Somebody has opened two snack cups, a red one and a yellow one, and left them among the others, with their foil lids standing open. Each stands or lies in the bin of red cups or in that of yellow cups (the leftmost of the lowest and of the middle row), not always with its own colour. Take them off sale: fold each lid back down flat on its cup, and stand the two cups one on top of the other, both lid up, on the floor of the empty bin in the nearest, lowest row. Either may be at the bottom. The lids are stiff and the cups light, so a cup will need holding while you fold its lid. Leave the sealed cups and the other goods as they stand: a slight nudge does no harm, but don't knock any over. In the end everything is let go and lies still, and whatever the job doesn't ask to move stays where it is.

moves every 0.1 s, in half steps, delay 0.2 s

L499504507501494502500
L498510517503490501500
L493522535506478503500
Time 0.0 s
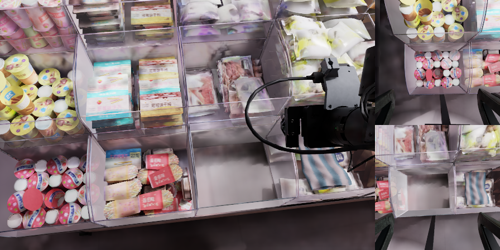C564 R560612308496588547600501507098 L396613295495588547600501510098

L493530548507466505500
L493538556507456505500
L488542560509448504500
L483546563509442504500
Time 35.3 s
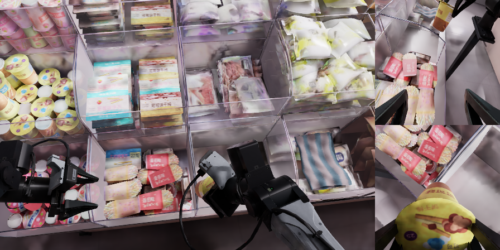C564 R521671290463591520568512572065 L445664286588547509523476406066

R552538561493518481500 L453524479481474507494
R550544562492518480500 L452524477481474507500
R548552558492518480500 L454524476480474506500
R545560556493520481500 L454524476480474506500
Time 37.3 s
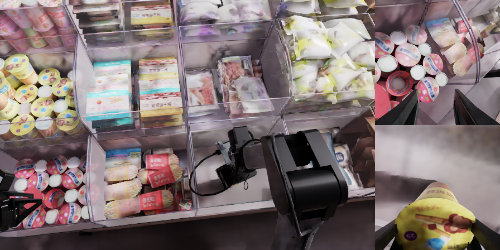C564 R540719310494600507591502542065 L400681284555570546584455468042

R507512505 L433532487471462506500
R507510505 L447526489477468503500
R507510505 L457522491479474504500
R507508505 L464518491483478502500
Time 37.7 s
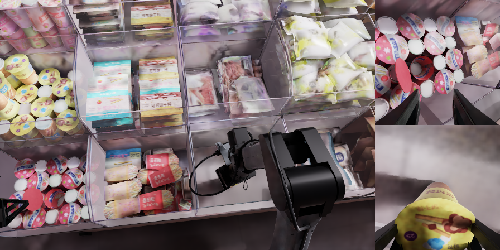C564 R540720310495600506591502542065 L388686283543577547589456491041

R506508503 L467516492484480504500
R505508502 L471514492487484505500
R506508499 L476512492488486504500
R505508497 L481510494492490502500
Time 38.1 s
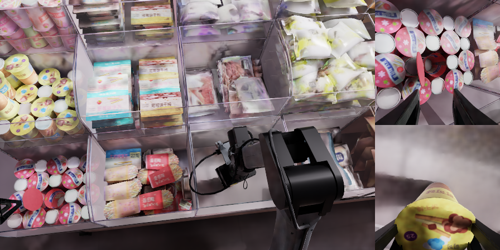C564 R540720311495600507591502541065 L383688283537581546590457504041

R505508497 L483508493492490502500
R505508497 L484508495492490502500
R505508497 L482508496493490504500
R505508497 L484508495493492504500
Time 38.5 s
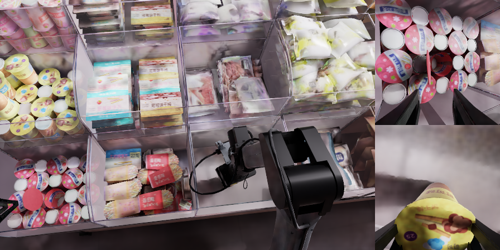C564 R540720311495600507591502541065 L381689282534582545590457509041

R505508497 L490506494494496501500
R505508497 L493504495
R505508497 L497504495
R505508497 L499504494
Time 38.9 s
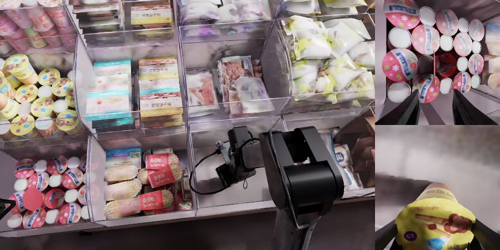C564 R540720311495600507591502541065 L379690282532583545590458513041

R505508497 L502504495
R504508495 L502504495
R504506495 L502502495
R504506495 L503502496
R504506495
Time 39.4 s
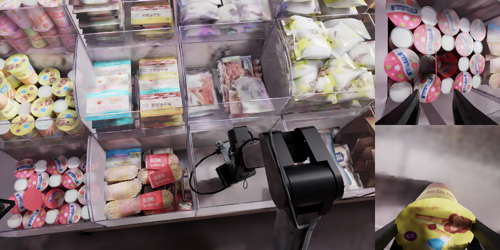C564 R540720311495600507591502541065 L378690282532584545590459514041

R504506495
R504506495
R504506495498500496525 L508510503
R504506495498500496525 L515522503
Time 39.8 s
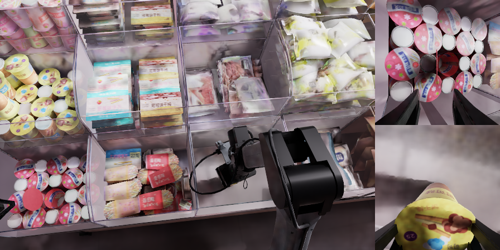C564 R540720311495600507591502541065 L378690282531584544590459514041

R503504496499500498514 L530542507498500501500
R498498501 L547560505
R496494502 L549562508495500494491
R496490502 L542558508494498492491
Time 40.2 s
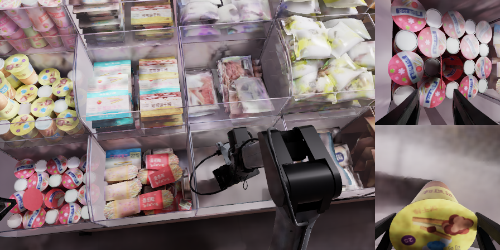C564 R541721310497600506591501541090 L378694284528584546592462514041

R496470505 L533552512494498492486
R492452506 L529550512495500494490
R489434517 L521542510494498497491
R485422532510500502500 L515534503494498497495
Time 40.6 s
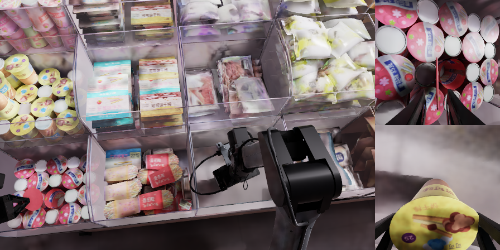C564 R541720309497600503591501541090 L383702287529584546591461513025

R487432531511500503500 L517520498495498496500
R488446524510498502500 L516514496
R489464514505498502460 L514506497497502499482
R489474513505498502460 L516506496497502499482
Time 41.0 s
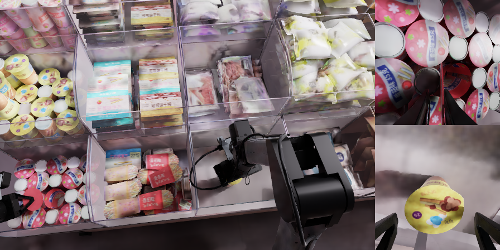C564 R541712311497600504592501540090 L383707289529585545590461516018

R489478513508498503460 L515506494
R490478512506498503476 L509510491
R490478507505496502489 L509510491
R489478510505496502500 L509510491496504502500
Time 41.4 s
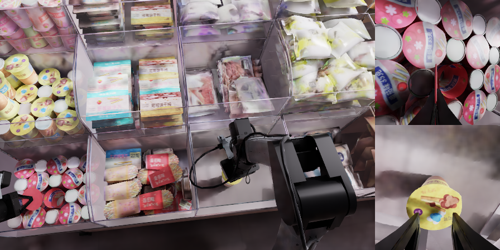C564 R541711311497600504592501539033 L384706289530584546590459516001

R489482510505496502500 L509510491496504502499
R494490505 L509510491496504502499
R496496502 L509510491
L509510491
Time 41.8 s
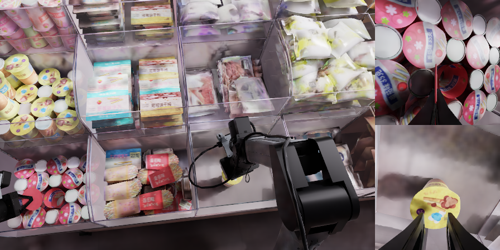C564 R540708312497600507592500540028 L384706289530584546590459516001

R497504499 L509504491
R498510501 L507498492
R499522498 L504482495
R500534496 L504468498
R505546479492500497500 L497448504
R511556456482500496500 L490428512503502505499
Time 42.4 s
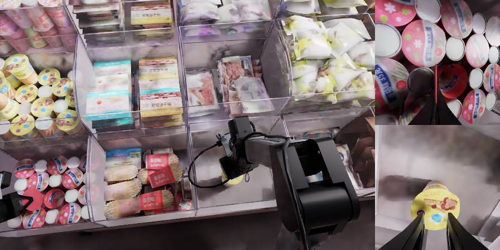C564 R540708314496600509592500540028 L385706288531584544589458517001

R517564433476500492500 L489416513504502507499
R521566419472498490500 L486406516508502507499
R524562420472498490500 L485400519510502506499
R523556427474498489500 L486396521511502508499
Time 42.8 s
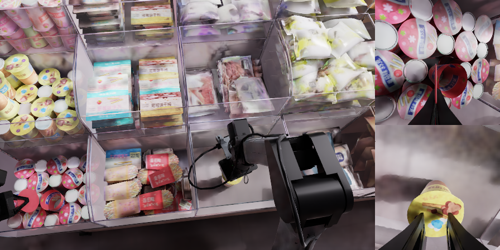C564 R540713311497600505592501540028 L385697287532586540589458518002

R524556425474498489500 L489396522513506507499
R524556425474500489500 L493398522513508504499
R523550432477500490500 L502406521518516500499
R520546438479500490500 L510410520521522498499
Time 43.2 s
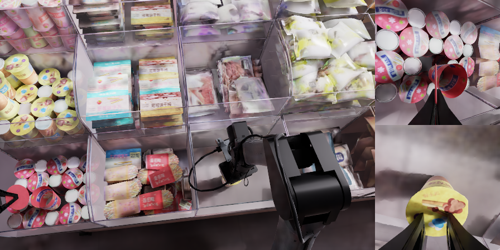C564 R540714310497600503592501540028 L385682287532586539589459518002

R513532460486498494500 L520414521527528495499
R508516480494500497500 L527416522530532493499
R501494497500500500500 L534418523532534492499
R496472513505500502500 L541422522531534491499
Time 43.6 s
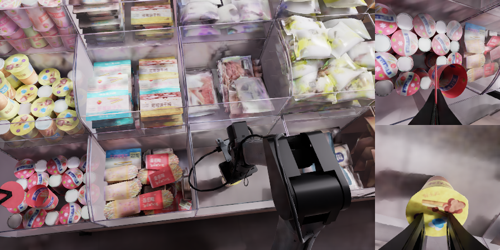C564 R540714310497600503592501540028 L387674286539584537589455509002

R493452513505494506500 L548424523534534492499
R489438517508490512500 L552426523533534490499
R484444508510480520508 L557428520533534490499
R479454498507472526507 L559430519535534489499
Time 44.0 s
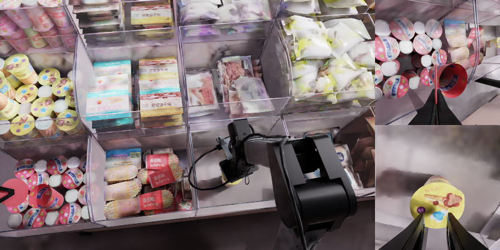C564 R540709311497600505591501541028 L394667286550579535586449492002

R474460484505464531510 L566434518535534489499
R469464475504460534507 L567436517534532487499
R462464470503458537510 L570436518531532486499
R458464463501456538507 L572438517531530486499
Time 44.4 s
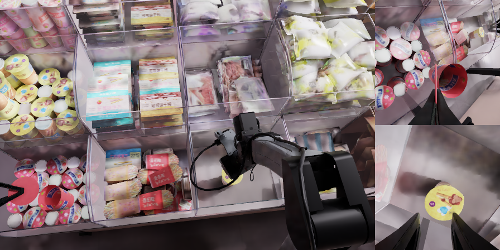C564 R536698312482598510583510555041 L405661286563572530578444471002

R452462459501456538509 L575440515533530485499
R449458461504456538507 L578440512532528484499
R444454461507456539510 L581442508528528481499
R442450462508456541507 L582446507526528480499
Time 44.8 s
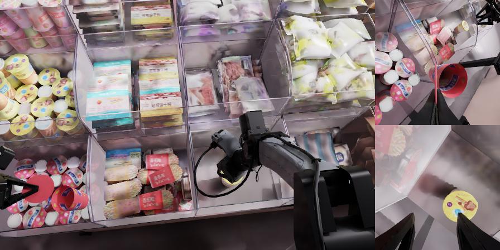C564 R530692308466594506569520569051 L415657287570567525570444456002

R438448462508456541509 L583448504525528478499
R434444464508456541506 L585446503525526478499
R430440469510456542509 L584446502524526476499
R427434472511456544507 L584446502522526477499
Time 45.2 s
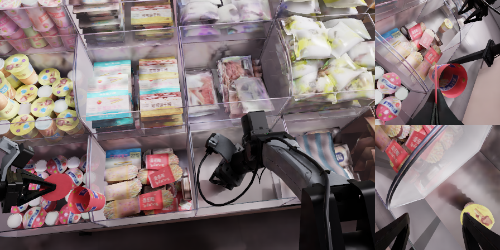C564 R521683302448585498546530583065 L428653286578560515555443439002

R427432472511456544510 L582446503522526477499
R426430470511458544507 L581446503522526477499
R426430470513458543509 L577442505523526475499
R428430470511458544507 L576438508523526475499
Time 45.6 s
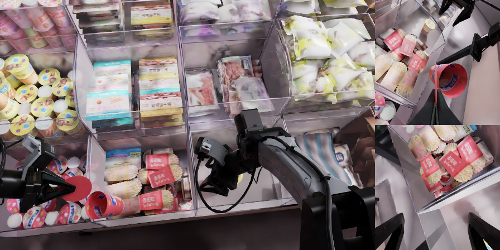C564 R513675297437576488524534591076 L440651285583555506542444429002

R431430470511460544506 L573440510520524474499
R431432470512460545500 L567444508518524475499
R436436472509462545500 L551452507513516477499
R442444476507466539500 L537456510512510480499
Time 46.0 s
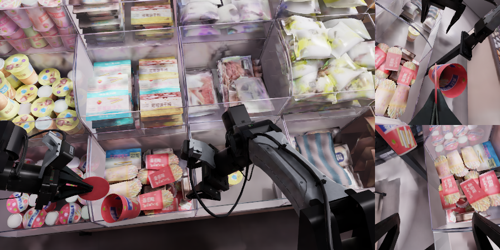C564 R502664292428565477498532595085 L451646284587550496527447419002

R452460482504472534500 L525460510510506484499
R461474486501476529500 L519464510508504485499
R469480489501480524500 L514468511506502486499
R471484492500484522500 L512470510506502486499
